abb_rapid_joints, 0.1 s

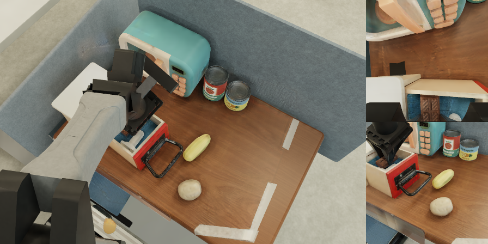R joints 24 87 57 -35 -1 34, 279 153 70, 38 18 -91, -13 -96 -24, 27. Camera 67 -134 747, 38 23 -90, 53 -85 0
MoveAbsJ [23.8,86.8,56.8,-35.1,-0.7,34.0], vmax, fine, tool0;
g_MoveTo 27.2;

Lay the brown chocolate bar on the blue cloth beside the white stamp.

MoveAbsJ [24.0,86.7,56.9,-35.7,-0.8,34.1], vmax, fine, tool0;
g_MoveTo 0.0;
